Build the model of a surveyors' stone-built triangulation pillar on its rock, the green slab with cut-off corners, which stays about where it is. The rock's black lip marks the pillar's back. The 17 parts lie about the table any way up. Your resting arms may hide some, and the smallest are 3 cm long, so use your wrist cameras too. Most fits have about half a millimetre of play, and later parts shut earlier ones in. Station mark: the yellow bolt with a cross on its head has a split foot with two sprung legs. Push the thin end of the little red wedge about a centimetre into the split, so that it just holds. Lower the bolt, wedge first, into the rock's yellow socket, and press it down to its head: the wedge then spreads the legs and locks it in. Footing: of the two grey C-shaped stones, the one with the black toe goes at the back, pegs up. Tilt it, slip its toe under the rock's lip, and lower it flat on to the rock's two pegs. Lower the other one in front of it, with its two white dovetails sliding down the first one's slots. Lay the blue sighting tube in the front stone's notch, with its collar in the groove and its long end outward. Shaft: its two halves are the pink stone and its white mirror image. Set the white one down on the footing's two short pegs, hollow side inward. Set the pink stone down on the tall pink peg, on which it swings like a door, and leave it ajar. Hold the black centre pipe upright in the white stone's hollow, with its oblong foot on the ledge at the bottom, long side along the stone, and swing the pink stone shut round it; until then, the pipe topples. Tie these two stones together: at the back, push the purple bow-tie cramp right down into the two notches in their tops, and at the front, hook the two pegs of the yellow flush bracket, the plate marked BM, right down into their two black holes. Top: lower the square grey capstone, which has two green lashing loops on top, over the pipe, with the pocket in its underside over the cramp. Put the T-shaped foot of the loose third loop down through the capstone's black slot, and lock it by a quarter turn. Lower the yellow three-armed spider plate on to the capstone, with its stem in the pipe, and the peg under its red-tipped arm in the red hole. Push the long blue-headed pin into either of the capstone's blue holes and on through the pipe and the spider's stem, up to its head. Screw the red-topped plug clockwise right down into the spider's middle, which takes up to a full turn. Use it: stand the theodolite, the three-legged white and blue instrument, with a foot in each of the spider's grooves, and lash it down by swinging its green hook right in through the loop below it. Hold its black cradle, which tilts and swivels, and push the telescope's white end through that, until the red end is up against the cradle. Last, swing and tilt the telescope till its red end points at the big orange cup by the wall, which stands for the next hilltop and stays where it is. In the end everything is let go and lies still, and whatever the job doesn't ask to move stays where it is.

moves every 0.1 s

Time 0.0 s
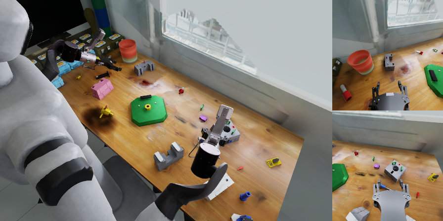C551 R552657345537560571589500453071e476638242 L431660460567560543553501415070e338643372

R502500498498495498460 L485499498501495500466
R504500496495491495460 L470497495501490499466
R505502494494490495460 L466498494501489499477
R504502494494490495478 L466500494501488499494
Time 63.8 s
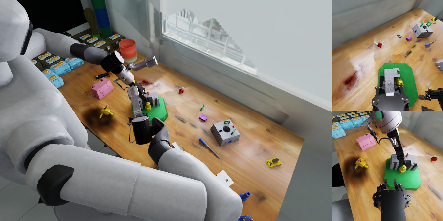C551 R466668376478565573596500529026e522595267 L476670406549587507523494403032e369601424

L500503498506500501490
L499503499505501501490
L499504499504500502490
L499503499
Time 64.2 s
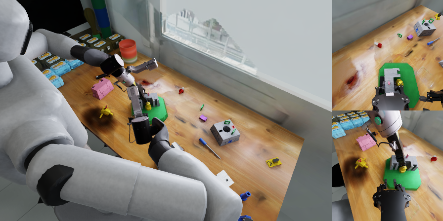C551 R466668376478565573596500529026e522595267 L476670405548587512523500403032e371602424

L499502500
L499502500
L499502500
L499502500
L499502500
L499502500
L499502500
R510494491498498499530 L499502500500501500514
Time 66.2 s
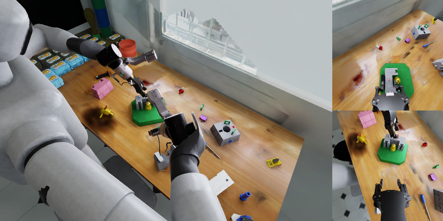C551 R493658349475582551589499545055e514580239 L475659405547587512523501403041e370597426

R528496478495497497500
R527497480495498497500
R526498480495498497500
R526499480495497497500
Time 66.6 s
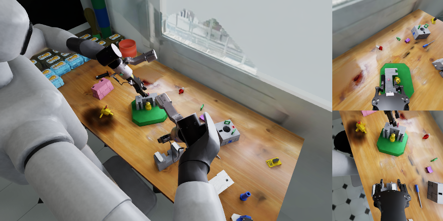C551 R503658340476587543587500550055e511579235 L475659405547587512523501403041e370597426

R525499481495497497500
R516498490497499498500
R513500492498500499500
R512502490498499499500
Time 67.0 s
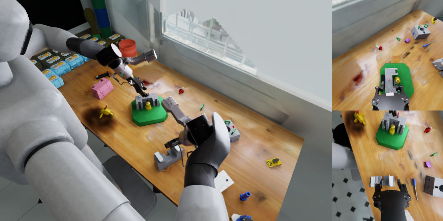C551 R509658335477589538585500552055e510579234 L475659405547587512523501403041e370597426

R513502491498499499500
R510501493498499499500
R509501494
R507501495499499499500
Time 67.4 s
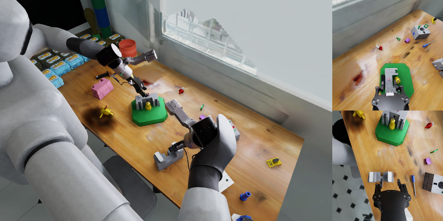C551 R513658332477591536584500554055e509579233 L475659405547587512523501403041e370597426

R507501495
R506501496499499499500
R507501495
R505500496
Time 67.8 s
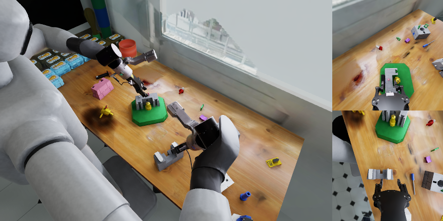C551 R515659330477591534584500555055e509579233 L475659405547587512523501403041e370597426

R504500498
R502500500
hold
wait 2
R499502501499500500500
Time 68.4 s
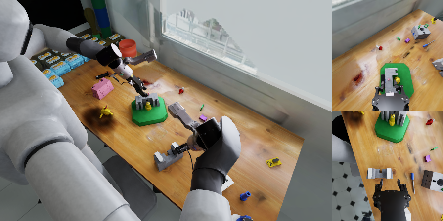C551 R516659330478591534584500555055e509579233 L475659405547587512523501403041e370597426

R498505502
R497507503
R497507502
R496507502499500499500
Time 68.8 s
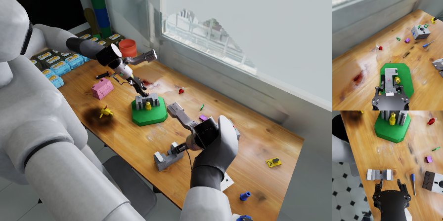C551 R515661331478592534584500555055e510579234 L475659405547587512523501403041e370597426

R497507502
R496507502
R498506501
R498506501
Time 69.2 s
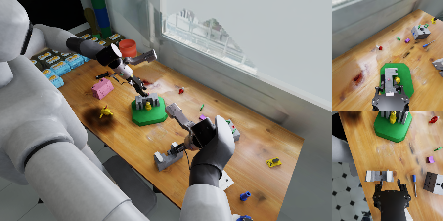C551 R514663331479592533584500555055e511579235 L475659405547587512523501403041e370597426

R498507502
R498506502
R498506501
R498507502
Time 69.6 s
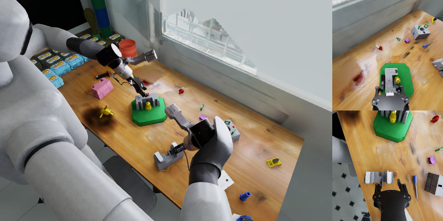C551 R513665332479592533584499555055e512579236 L475659405547587512523501403041e370597426

R498506501
R498506501
R498507502
R498506502
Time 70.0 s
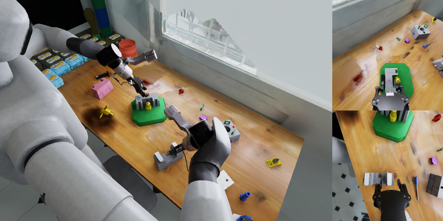C551 R513668333479592533584500555055e513580238 L475659405547587512523501403041e370597426

R498506501
R499507502
R498506501
R498506501
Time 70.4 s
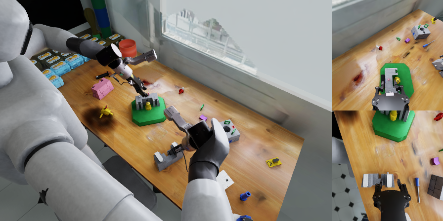C551 R512670334479592533584500555055e513580239 L475659405547587512523501403041e370597426

R498507502
R498506502
R498506501
R498507502
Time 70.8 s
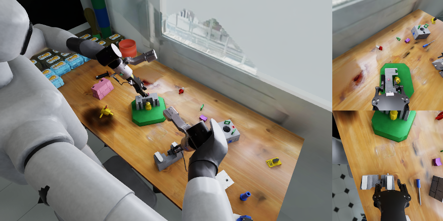C551 R512672335479592533584499555055e514580240 L475659405547587512523501403041e370597426

R498506501
R499503500
hold
hold
hold
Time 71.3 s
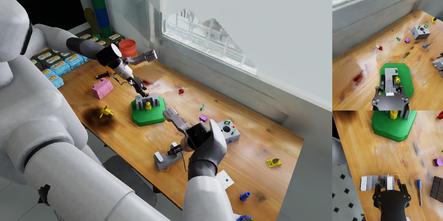C551 R512673335479592533584500555055e514580241 L475659405547587512523501403041e370597426

R499501500500500501460
R500501500500500501460
R500501500500500500460
R500500500500500500467
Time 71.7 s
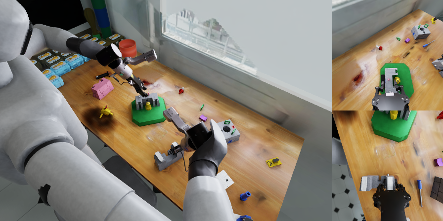C551 R512673335478592533584500555034e514580241 L475659405547587512523501403041e370597426

R500500499500500500467
R500500499500500500467
R500500500
R500500500
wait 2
R500485499 L498497497502505497508
R500471498 L496493495503510495508
R502464501 L493493493502511496506
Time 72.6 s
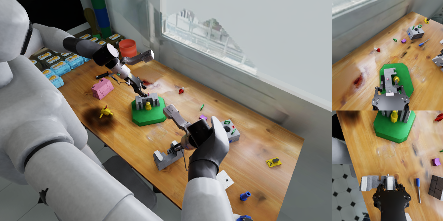C551 R511666334477592532584501555034e513580239 L474657404552585510514503401048e366596426

R503478502 L492492493503512495500
R502491503 L492490492505515494500
R500498501 L490491491505516494500
R500498501 L490492490504516494500
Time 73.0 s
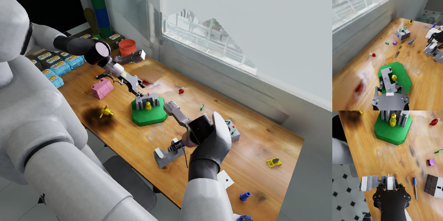C551 R512663334478592533584500555034e512579237 L472653401561579503493510401048e357594425

R500498501 L490492491504516494500
R500498501 L490492492505516493500
R500498501 L490492492505515493500
R500498501 L490493491504515494500
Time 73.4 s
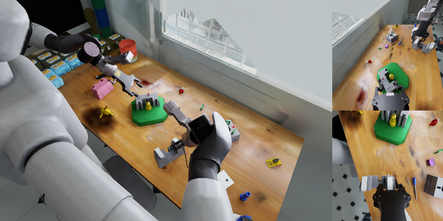C551 R512663334478592533584500555034e512579237 L468649397569572493471519406048e348590423

L491493491504516494500
L491493492504516493500
L490493492504516493500
L490494491505516494500
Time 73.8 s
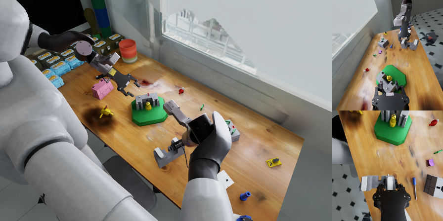C551 R512663335478592533584500555034e512579237 L465645393573566481452529417048e341587421

L491494491505516494500
L491493491504516493500
L491494494504515493500
L491495495505515494500
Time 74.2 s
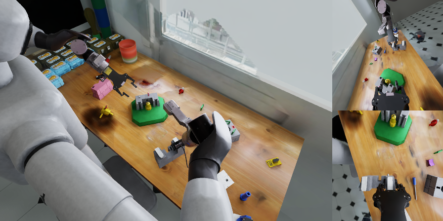C551 R512663334478592533584500555034e512579237 L462642389573560468438540433048e336585419

L491495494505515494500
L491495493505516494500
L491495493505516494500
L492495494505515493500e497505498
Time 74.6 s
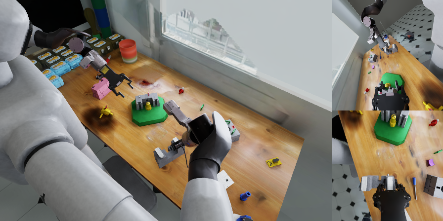C551 R512663334478592533584500555034e512579237 L458639385570556455428551453048e335585418

L492496494504515493500e499505499
L491496494504516493500
R491489506502498503490 L492496495504514494500
R482479513505496505490 L494496495504513495500
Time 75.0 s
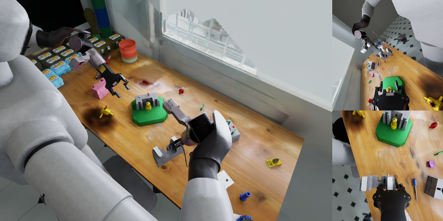C551 R509660336475590535583502556034e513579237 L455637382564552444426560472048e335586418

R482477515506496505490 L496497495504511496500
R480480516506495506490 L496497496503510496500
R477481519508494507490 L495497495503511495500
R477482519508494507490 L495497496504511495500
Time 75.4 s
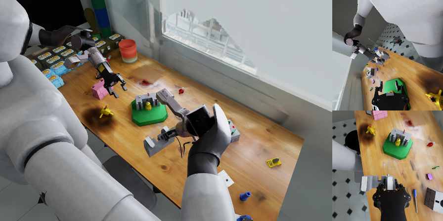C551 R501651343464584541578503562034e513579239 L452636380558551437426566487048e336586419

R477483518507494507490 L495497495504511495500
R475484520507494507490 L495497495504511495500
R477486518507494507490 L496498495503511496500
R477487519507494507490 L496497495503511495500
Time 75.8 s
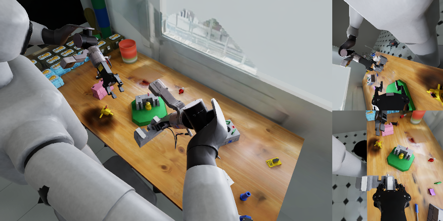C551 R490644350451575545572505569034e515579242 L450634378551551430430572501048e339586420

R475487520508494508490 L495497495504512495500
R477488518507495507490e506508512 L495498496503510496500
R477490518507495508490e506509513 L496498495503511495500
R473490520508494509490 L494499495504512495500
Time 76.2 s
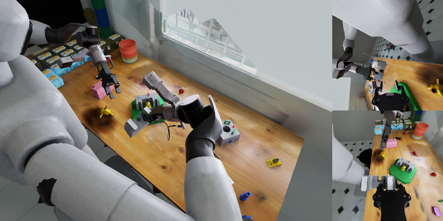C551 R480639358440563549565504575034e518581247 L448633375543551425437576516048e342587421

R476492518506494507490 L495499495504511496500
R476492519507494507490 L496499495504511495500e508508502
R476493520508495508490 L496499495504511495500e508508502
R478495517506495507490 L496499495502510496500
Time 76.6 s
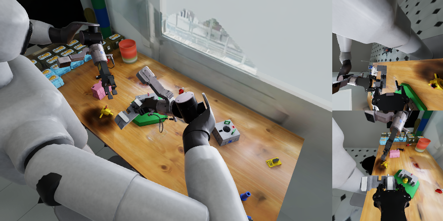C551 R470635365430551549558503581034e521583255 L445632373534552422446579529048e345589422

R488498510503497504490 L497500497501506498500
R490498509503498504490
R489499509504498504490
R488500509503497504490
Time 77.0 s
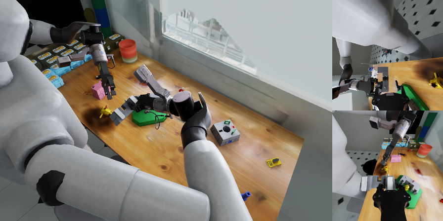C551 R466634369425545549555502583034e522585259 L445632373532552421447579531048e346589423

R491500508502498503490
R493500506502499503490e501509506
R494499505502499502490e500509505
R494500505502499502490
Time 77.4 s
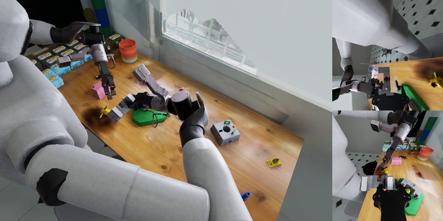C551 R463634371423541548553501585034e522587262 L445633373532552421448579531048e346589423

R494500505502498502490
R494500505502499502490
R496500504
R498500502
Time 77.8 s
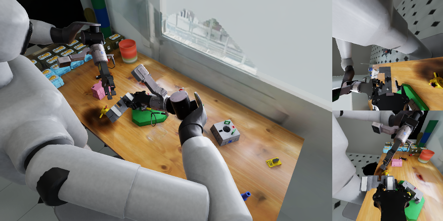C551 R461634372421539548552500585034e523589264 L445633373532552421448579531048e346589423

hold
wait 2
L502501498
L503503496
L504503495500500499500
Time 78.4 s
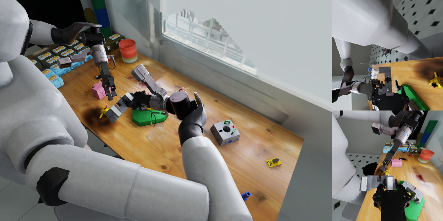C551 R461634372421539548552500585034e523589264 L446633372532553421448579532048e347590423

L504503495
L504502494
L503501495
L502501495
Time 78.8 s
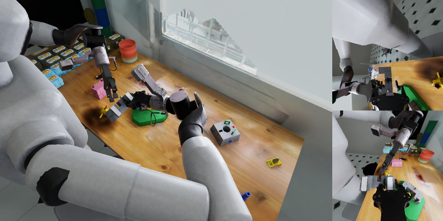C551 R461634372421539548552500585034e523589264 L447635371532553421448579532048e348591423

L502502494
L502502493
L502503493
L502503493
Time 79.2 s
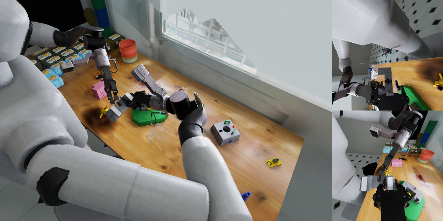C551 R461634372421539548552500585034e523589264 L448636369532553421448579532049e348591423

L501502493
L502502493
L502503493
L502502494
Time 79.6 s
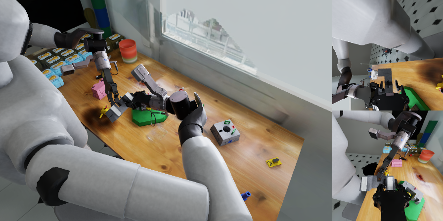C551 R461634372421539548552500585034e523589264 L449637367532553421448579532049e349593423

L502502494
L502502493
L502502493e502508499
L502502493e502508499
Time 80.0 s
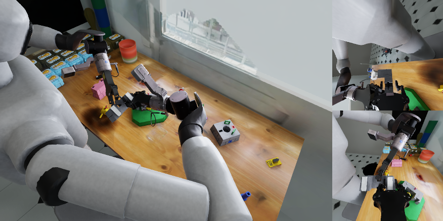C551 R461634372421539548552500585034e523589264 L450638365532553421448579532049e350594423

L502503493
L501503493
L501501496
L500499498
